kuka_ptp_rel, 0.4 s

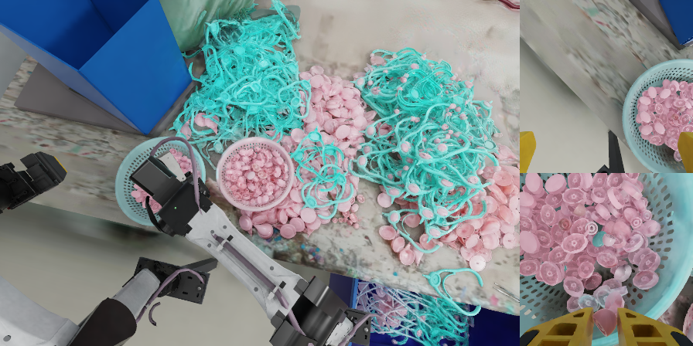R joints 63 120 108 -51 5 14, 241 225 145, 28 38 -88, 76 -65 -4, 14. L joints 58 76 98 -85 6 10, 160 450 310, 33 32 -89, 72 -69 1, 94. Camera 151 3 752, 27 6 -96, 22 -98 0

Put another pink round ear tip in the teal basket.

R: PTP_REL {A1 1.14, A2 10.96, A3 14.87, A4 -3.49, A5 -2.56, A6 -3.46}
R: GRIP(7.1)
